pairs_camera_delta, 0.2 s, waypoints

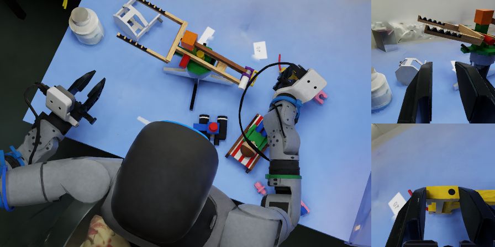R 260 -120 992, 37 -69 63, 76 61 22, 32. L -182 -91 858, 60 -77 19, 80 59 -13, 23. Camera 1008, 0 -22 -98

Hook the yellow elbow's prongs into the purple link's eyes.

R: position x=+0 y=-3 z=-17 rotation rx=+0.2 ry=-0.7 rz=+0.5 grip=-32 | L: position x=+0 y=+0 z=+0 rotation rx=+0.0 ry=-0.1 rz=+0.1 grip=-1
